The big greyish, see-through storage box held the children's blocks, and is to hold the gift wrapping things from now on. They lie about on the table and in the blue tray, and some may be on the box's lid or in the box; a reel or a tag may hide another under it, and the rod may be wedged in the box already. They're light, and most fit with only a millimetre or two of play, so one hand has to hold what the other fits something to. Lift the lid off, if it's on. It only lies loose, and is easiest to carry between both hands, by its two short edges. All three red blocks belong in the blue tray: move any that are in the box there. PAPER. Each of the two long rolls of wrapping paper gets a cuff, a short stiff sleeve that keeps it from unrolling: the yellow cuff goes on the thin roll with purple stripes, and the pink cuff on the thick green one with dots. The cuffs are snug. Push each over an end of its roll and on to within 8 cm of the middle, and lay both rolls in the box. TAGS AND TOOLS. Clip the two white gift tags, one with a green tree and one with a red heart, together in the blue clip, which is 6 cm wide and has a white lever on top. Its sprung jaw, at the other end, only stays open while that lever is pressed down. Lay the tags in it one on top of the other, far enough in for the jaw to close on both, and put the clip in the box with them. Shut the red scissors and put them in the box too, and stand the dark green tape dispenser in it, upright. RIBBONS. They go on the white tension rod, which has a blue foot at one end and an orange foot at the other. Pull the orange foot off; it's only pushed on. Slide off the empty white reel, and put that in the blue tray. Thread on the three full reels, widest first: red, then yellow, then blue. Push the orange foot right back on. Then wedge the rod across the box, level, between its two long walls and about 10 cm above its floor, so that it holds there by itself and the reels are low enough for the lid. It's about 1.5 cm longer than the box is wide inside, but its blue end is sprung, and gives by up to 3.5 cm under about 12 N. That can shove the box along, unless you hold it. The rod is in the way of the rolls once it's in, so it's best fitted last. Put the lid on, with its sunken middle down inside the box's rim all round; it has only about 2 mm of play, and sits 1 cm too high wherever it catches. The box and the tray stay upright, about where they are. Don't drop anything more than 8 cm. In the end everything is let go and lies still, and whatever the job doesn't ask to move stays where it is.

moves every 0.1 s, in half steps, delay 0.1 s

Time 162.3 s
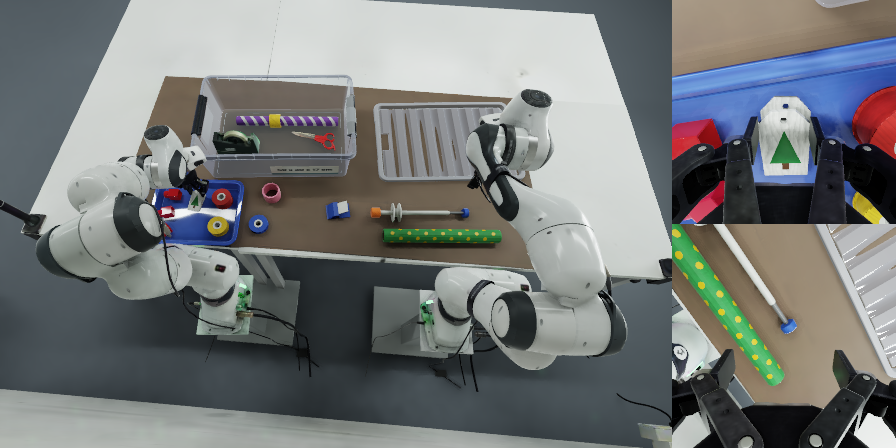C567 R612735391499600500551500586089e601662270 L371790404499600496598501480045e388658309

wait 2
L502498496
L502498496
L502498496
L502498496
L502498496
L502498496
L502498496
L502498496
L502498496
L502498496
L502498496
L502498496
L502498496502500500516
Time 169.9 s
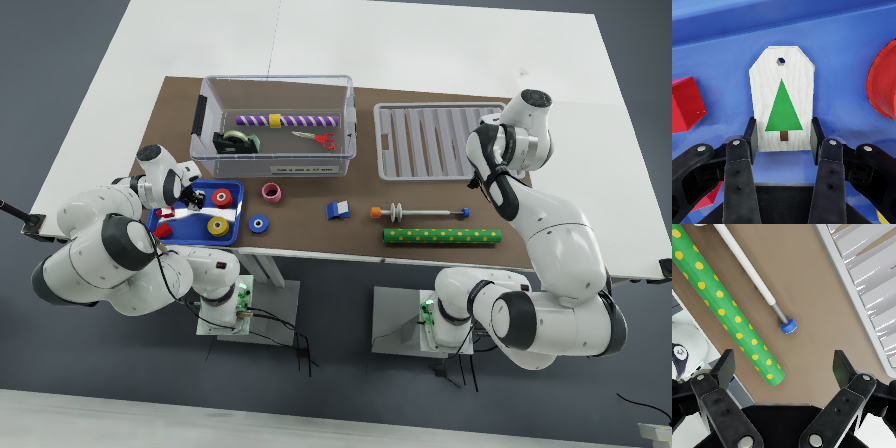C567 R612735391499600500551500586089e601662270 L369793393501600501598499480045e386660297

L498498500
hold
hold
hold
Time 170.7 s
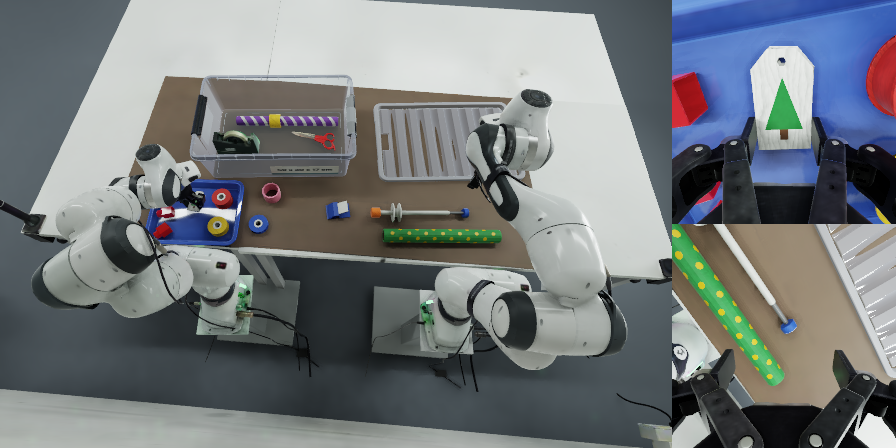C567 R612735391499600500551500586089e601662270 L369793392501600500598499481057e386660296

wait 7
L500504500
L500508500
L500510500
L500512500
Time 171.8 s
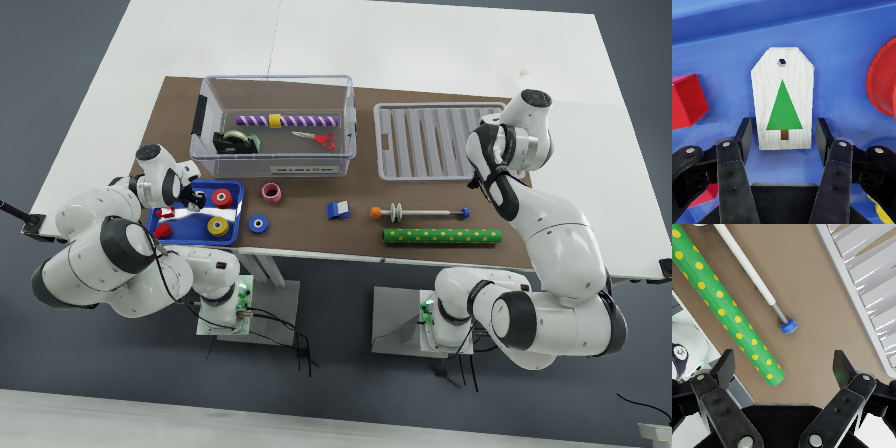C567 R612735391499600500551500586089e601662270 L369793393501600501598499481056e386660296

L500516500
L498518500
L498520500
L498522500
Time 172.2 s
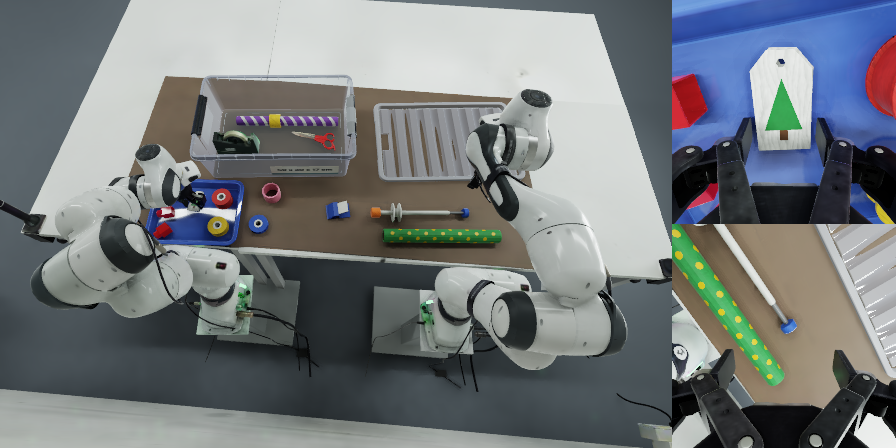C567 R612735391499600500551500586089e601662270 L369793392501600500598499481056e386660297

L498524502
L498524502
L500522502
L500520502
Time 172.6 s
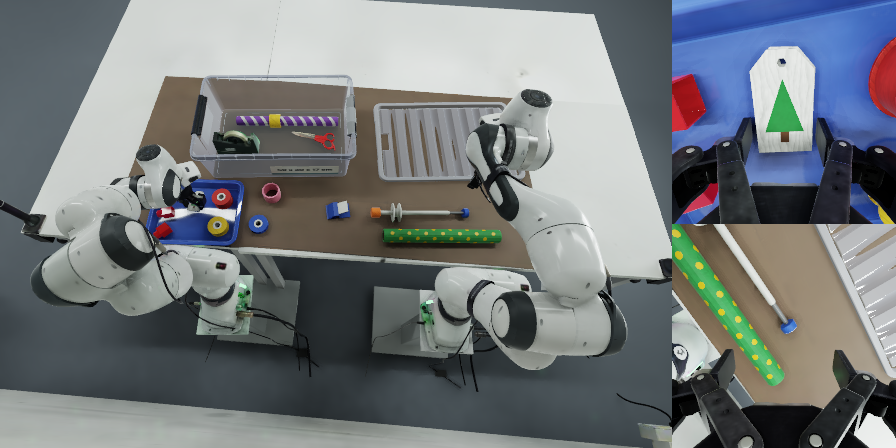C567 R612735391499600500551500586089e601662270 L369794393501600500598499480056e386660298

L500518502
L500518502
L500514502
L500500500
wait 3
L500498500
L500496500
L500496500500500500460
L500496500500500500460
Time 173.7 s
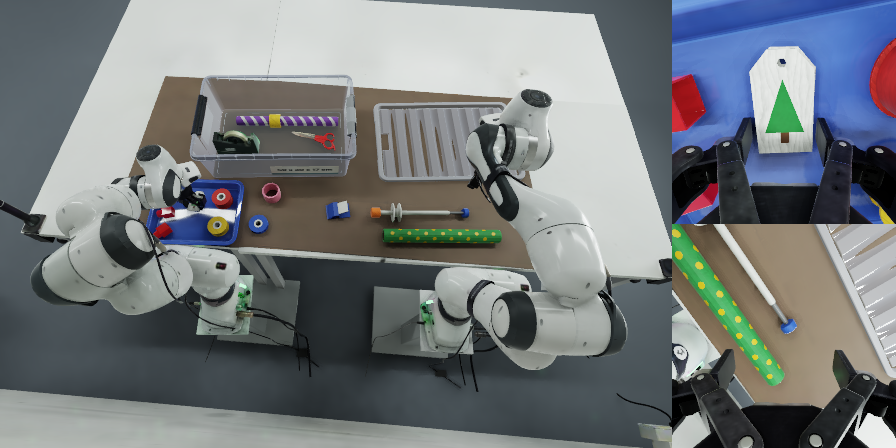C567 R612735391499600500551500586089e601662270 L369794393501600500598499480056e386660298

L500496500500500500460
L500500496500500500460
L500500496500500500460
L500500496500500500460
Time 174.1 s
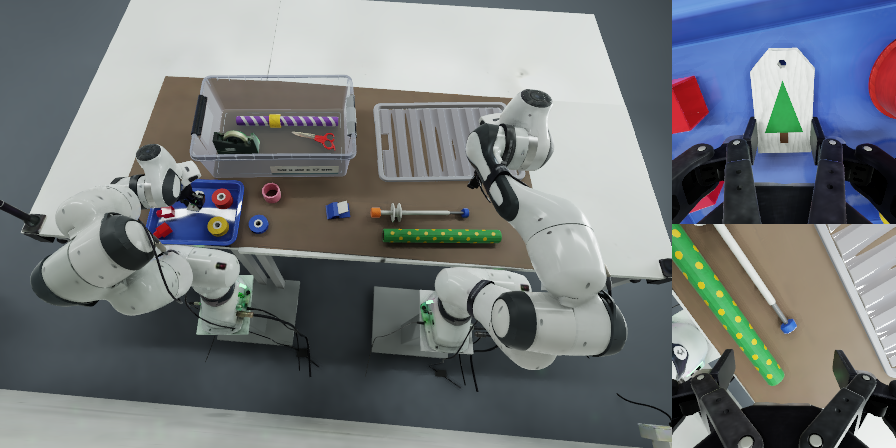C567 R612735391499600500551500586089e601662270 L369794393501600500598499480045e386660298

hold
hold
hold
hold
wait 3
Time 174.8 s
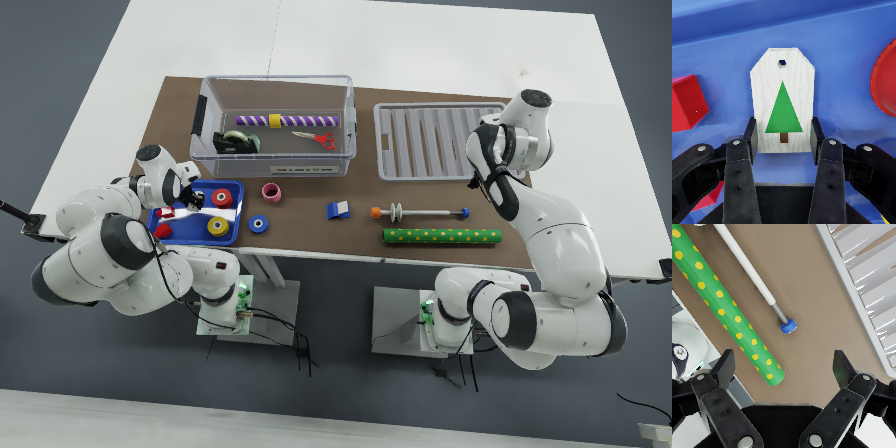C567 R612735391499600500551500586089e601662270 L368794393501600500598499480045e386660297

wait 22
R470508500500494502494 L502468502
R442518498500488506494 L502436502
R398534499503482512484 L530404506500518500490
R363546497503478518490 L553382514504534500490
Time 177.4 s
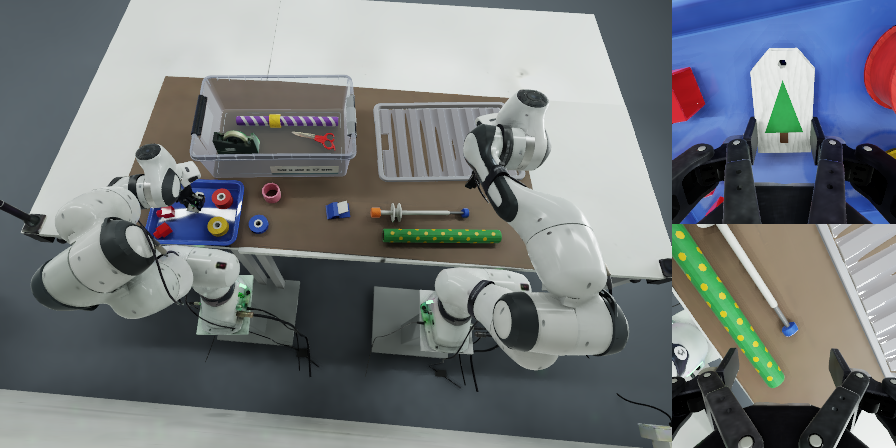C567 R606737391498600500547501588083e602662270 L370790391501600498597498478045e386662292

R341554497504474522480 L602402521506548500490
R333558493504474522490 L640432524506554498490
R333558495506472524480 L668462521504556498490
R333558497504472524489 L679484514500558500490
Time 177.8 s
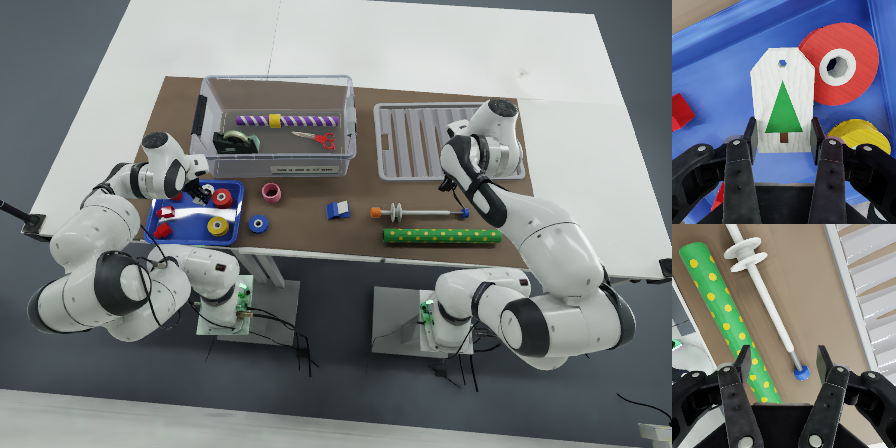C567 R583744390489599501534502594062e606662271 L386778393501600500589499454045e383666283

R336560499504472524479 L679494504500558502490
R336560501502470524489 L676494498500558502490
R336562503502468524480 L674494490500558500490
R336564505502468524490 L673494484500558500490
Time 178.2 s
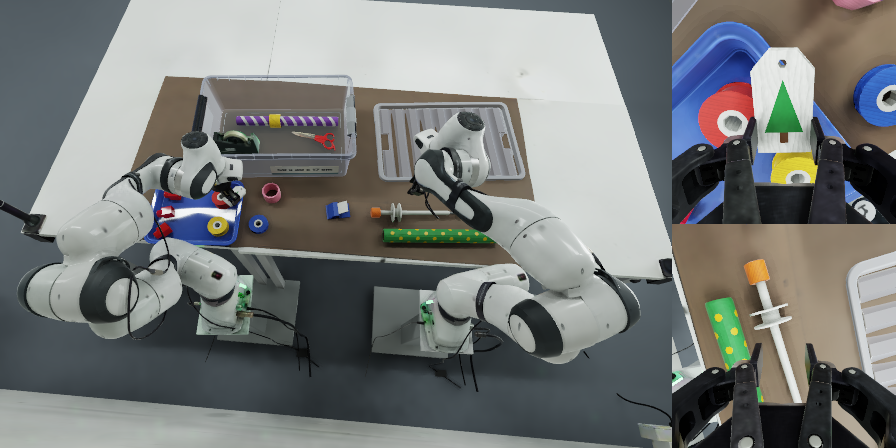C567 R558751389479598502521502598041e608660276 L413778391501600500571499429045e376667286

R336564505502468524480 L675498484500556500490
R336564505502468522489 L677502484500556500490
R334564507502468522479 L680510492500556502490
R332562510502468522490 L684514499500558502490
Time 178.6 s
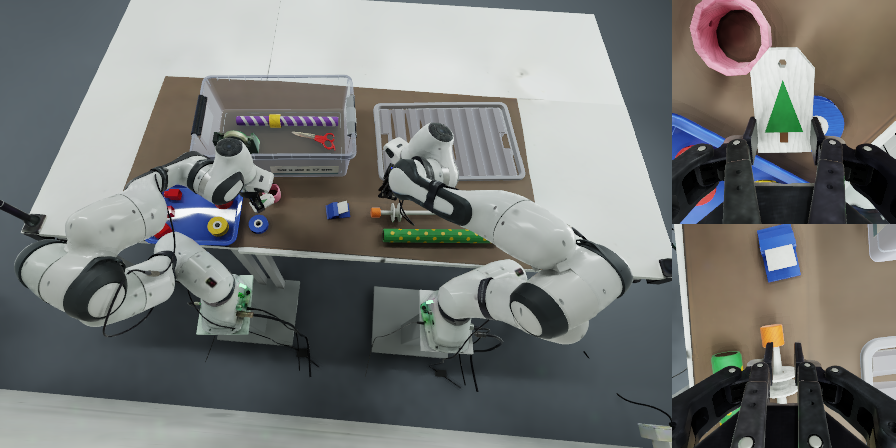C567 R535760388469595501506501600020e606657288 L438777385502600501547500412045e374665294

R339562513500470522482 L681522510498554504490
R345566515500470522492 L677530514498552504490
R385570518499478516490 L652546518496542506490
R421574519499486512500 L628562519496534506490
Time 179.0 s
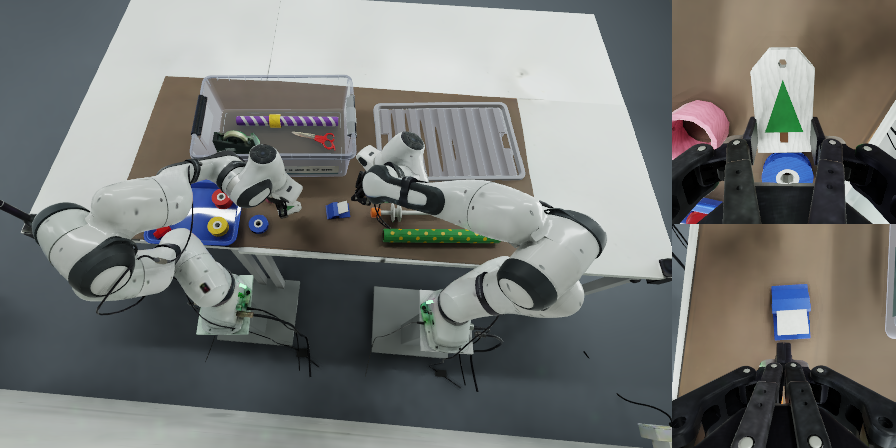C567 R513768387461592497491500600002e600655301 L460779382502600501521500402045e381660308

R455554519499492508500 L588574522498520504490
R475532516499496508500 L558578522498512502490
R483510513498498506500 L537558519
R487498511501498508500 L529536516
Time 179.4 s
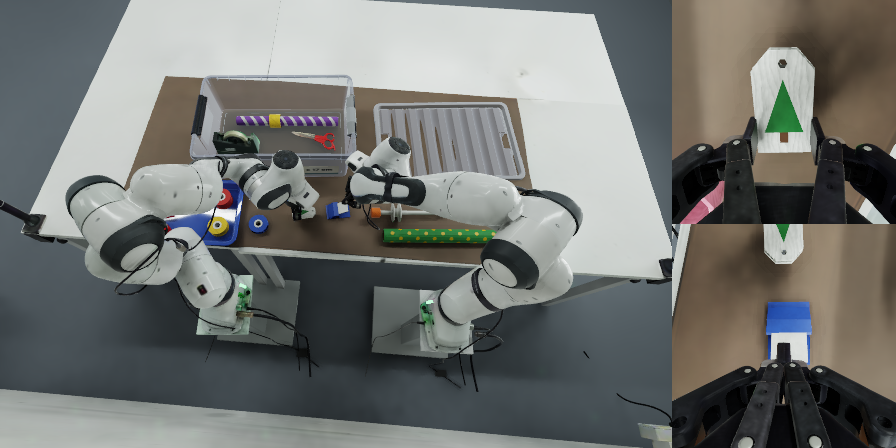C567 R509776388460592495489501599001e595656309 L467789383500600500513500401045e392657317

R487496509500498506500 L529516514
R488498507500498506500 L529508514
R492502507 L529506514
R494504506 L529506514
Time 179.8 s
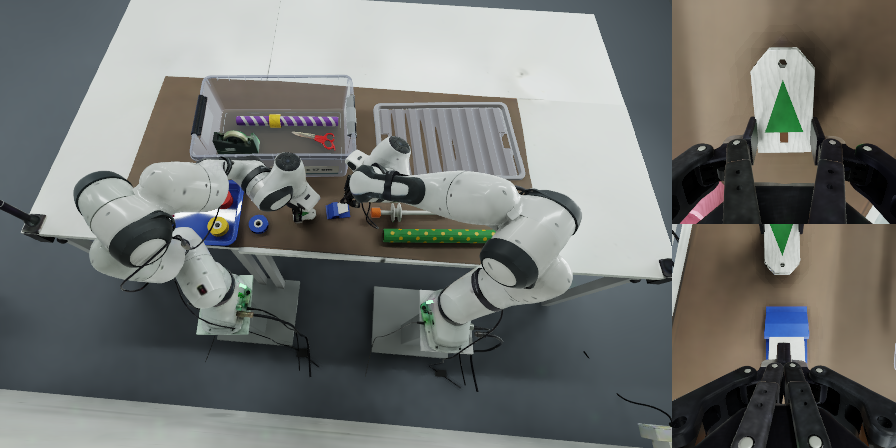C567 R508774388458591495488500599001e595656310 L468790383500600500512500401045e395656319

R498506506 L525508512
R500506506 L519510509
R500504506 L510510505
R500502504 L504506504
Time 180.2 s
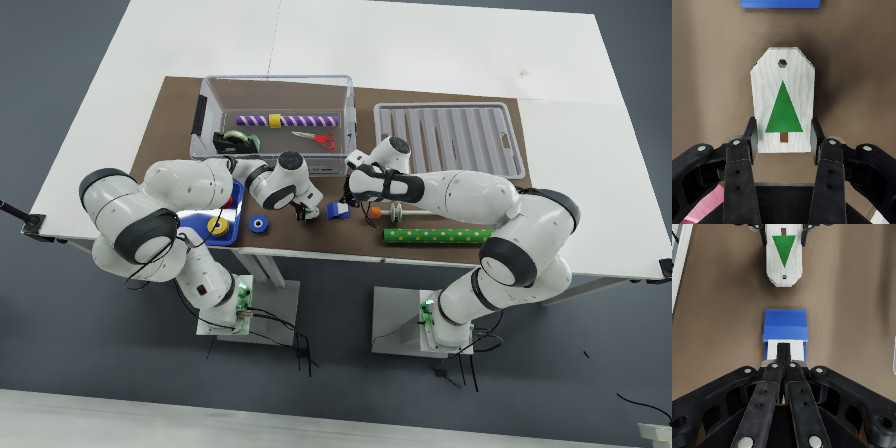C567 R508775389458591494488500599001e594656310 L471791385501600500512500401045e398656321

hold
L496496500
L496494498
L496494496
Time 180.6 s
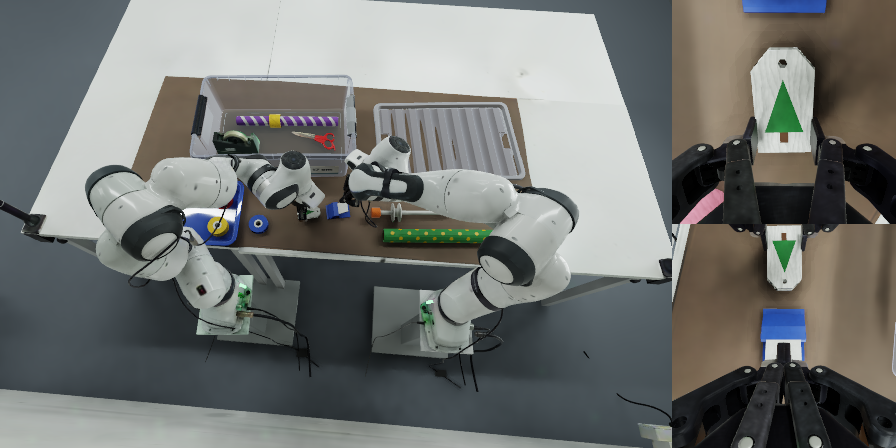C567 R507775389458590494488500599001e594656311 L471791385500600499512499401045e399656322

L498494496
L498494496
L498494496
L498494496
L498494496
L498494496
L496496494
L496498494
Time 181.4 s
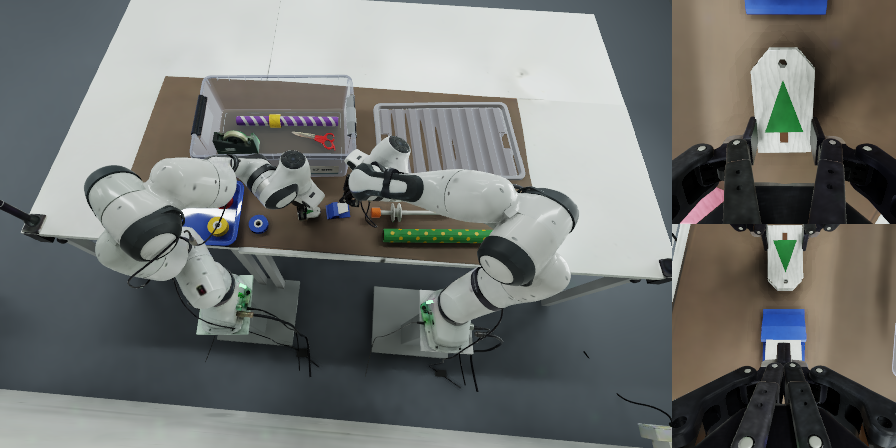C567 R507775389458590494488500599001e594656311 L472791385501600500512500401045e399656322

L494502494
L496502496
L498502498
hold
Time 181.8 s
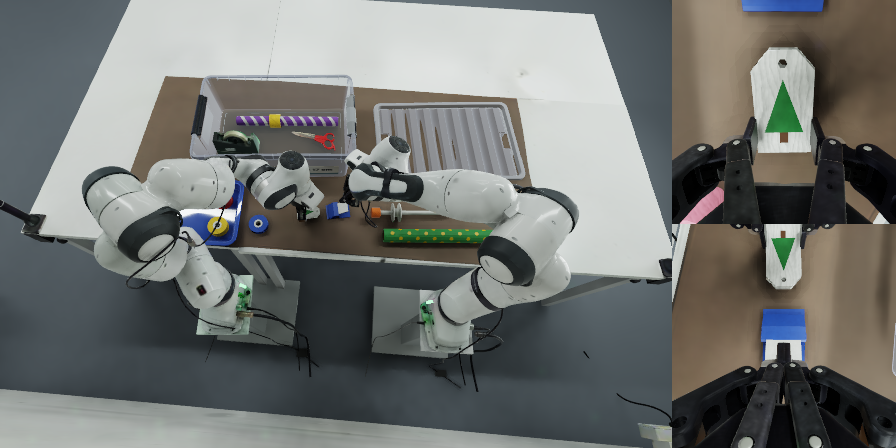C567 R507775389458590494488500599001e594656311 L471791385501600500512499401045e398656321

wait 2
R504514498
R504528498
R506542498
R506554498
R504556498
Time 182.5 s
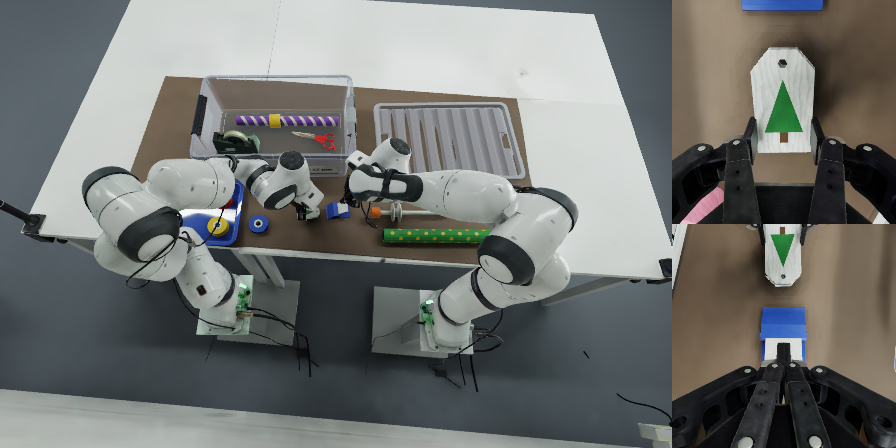C567 R508778389457590495488500599001e593656312 L471791385501600500512499401045e398656321

R500554498
R498548498
R496542498
R494534496
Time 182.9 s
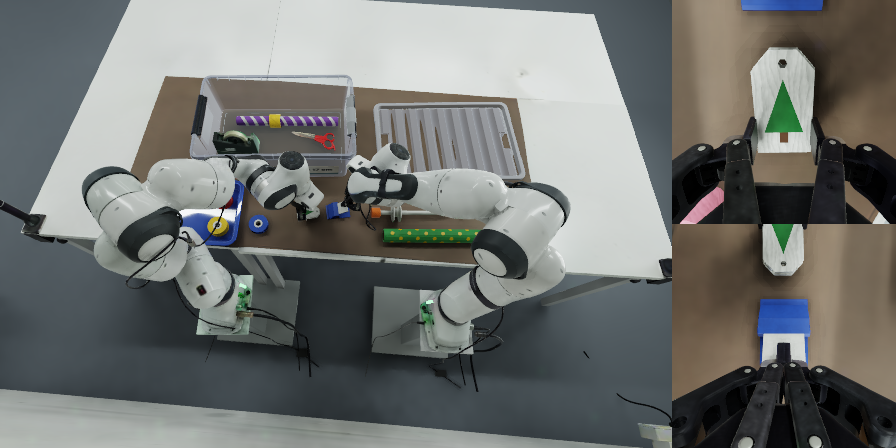C567 R509784389458590495488500599001e591657315 L471791385501600500512499401045e398656321

R494530496
R496532496
R498538496
R498542494
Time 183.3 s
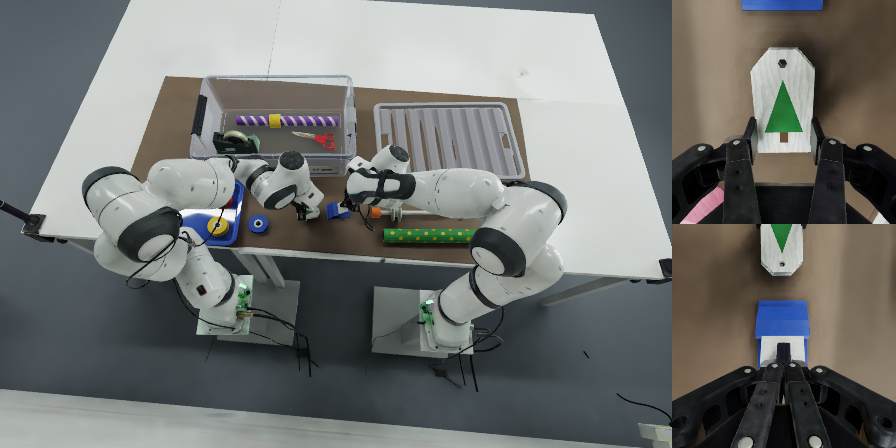C567 R508784390457590496488499599001e591657316 L471791385501600500512499401045e398656321

R498546494
R498548494
R498550494
R498552494
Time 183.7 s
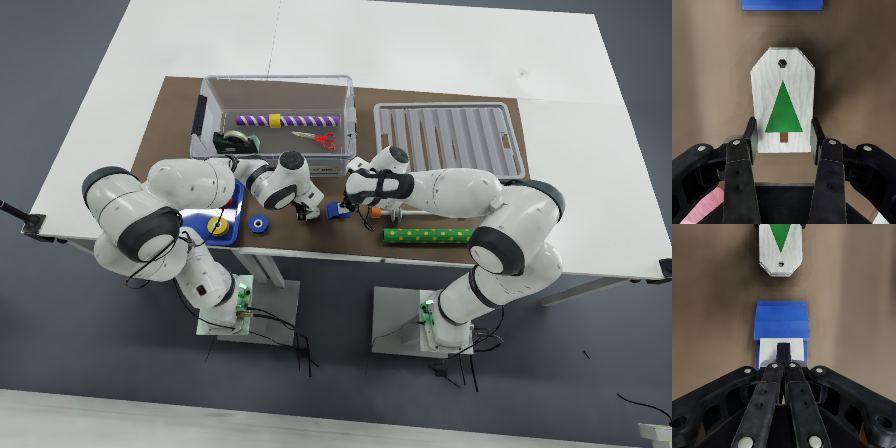C567 R508786390456590496489499599001e590657316 L471791385501600500512499401045e398656321

R497554492
R497550492
R497546492
R495542492
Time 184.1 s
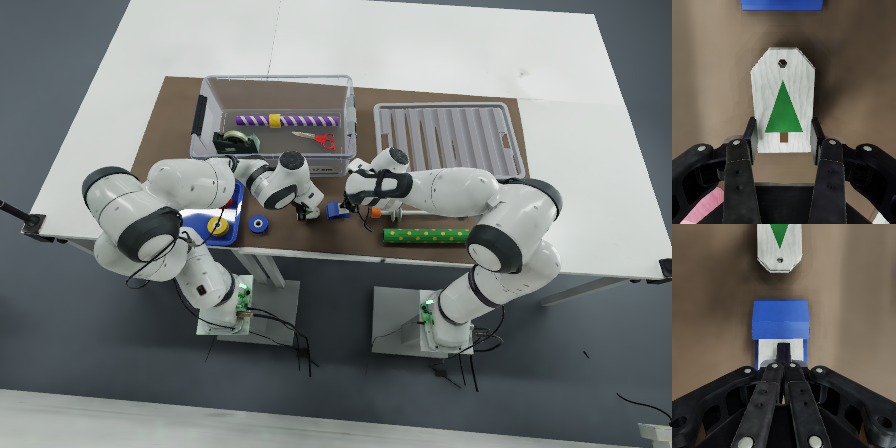C567 R508787390456590496489499599001e589658317 L471791385501600500512499401045e398656321

R495540492
R495540492
R495540492
R495540492
R495540492
R495542492
R495544492
R495546492
R495548492
R495550490
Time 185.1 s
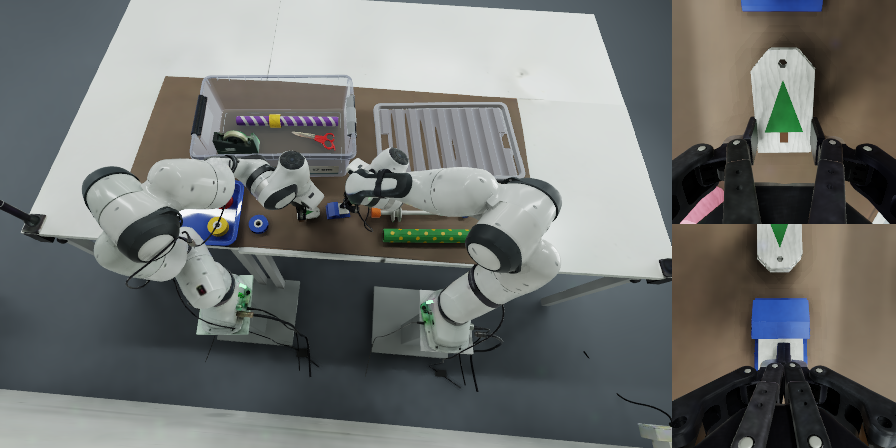C567 R508788390456590496489499599001e589658318 L471791385501600500512499401045e398656321

R495552490
R495552490
R495554490
R495550490
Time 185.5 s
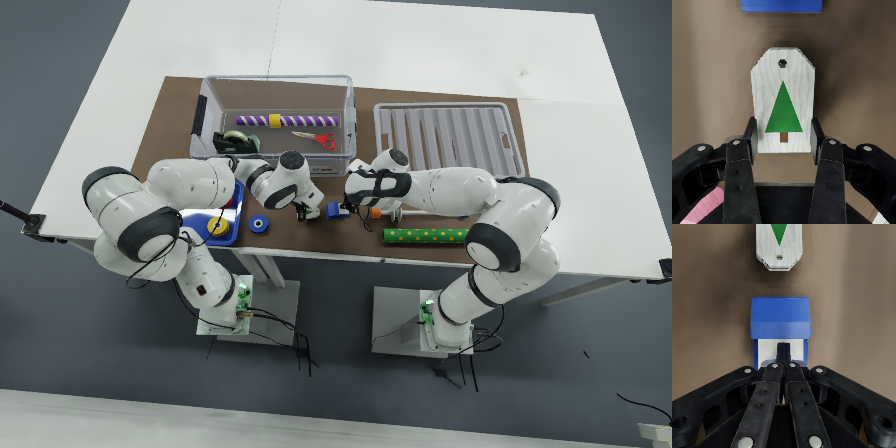C567 R508789390456590496489498599001e589658318 L471791385501600500512499401045e398656321

R495548490
R495546490
R495546490
R495546490
R495546490
R495546490
R495546490
R495546490 L512504503
R495546490 L524506506
R495546490 L533508508
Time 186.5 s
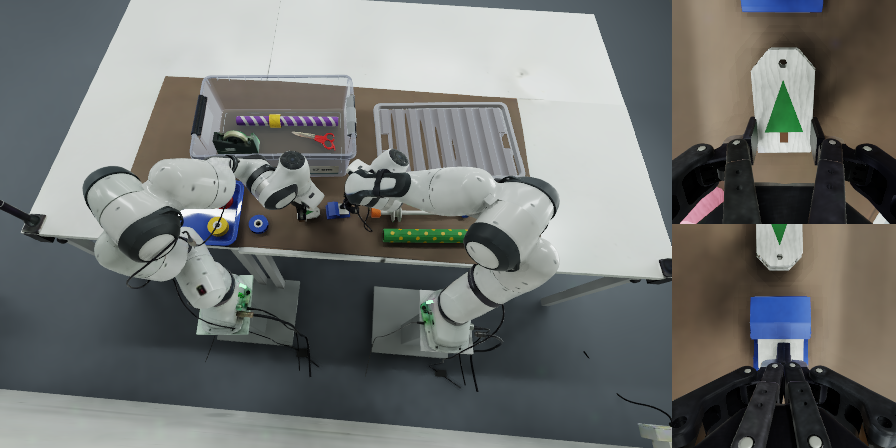C567 R508789390456590496489498599001e589658319 L472791385500600500512500401045e400656322

R495546490 L541510507
R495546490 L542508505
R495546490 L542506503
R495546490 L542504501
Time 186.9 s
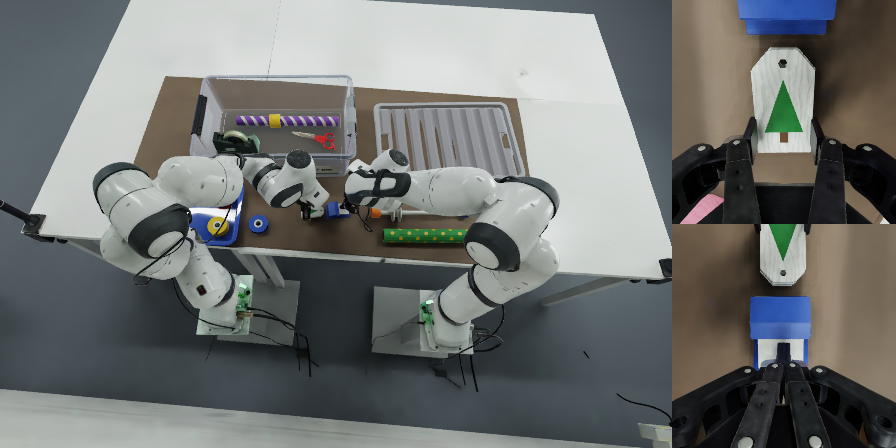C567 R508789390456590496489498599001e589658319 L476792387500600500511500401045e403656324

R495546490 L540502499
R495546490 L536502500
R495546490 L532502498
R495546490 L528504496
